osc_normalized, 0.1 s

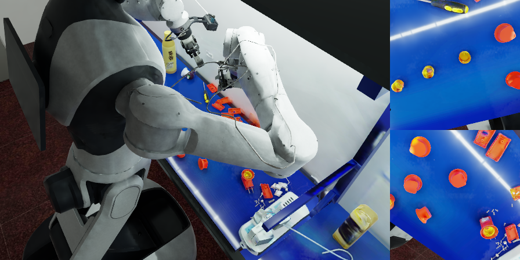R 385 -78 240, 21 21 -96, 70 -71 0, 120. L 391 173 240, 37 -11 -92, -28 -96 0, 120. Camera -170 -635 941, 37 54 -75, 82 -57 0

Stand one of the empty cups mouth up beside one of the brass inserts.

[0.002, 0.002, 0.003, 0.005, -0.005, -0.003, -1.00, 0.000, 0.000, 0.000, 0.000, 0.000, 0.000, -1.00]
